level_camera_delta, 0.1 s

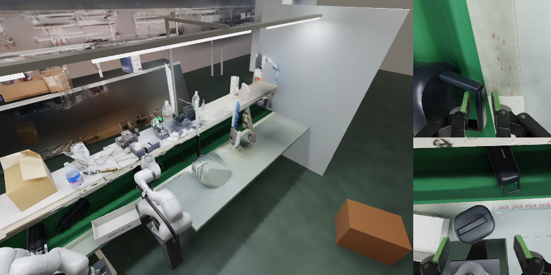R -518 1237 1127, -34 87 36, 73 0 68, 91. L -1242 1584 601, -20 94 28, 52 35 -78, 35. Camera 1635, 0 60 80, 100 0 0

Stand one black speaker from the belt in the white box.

L498507504500497499499
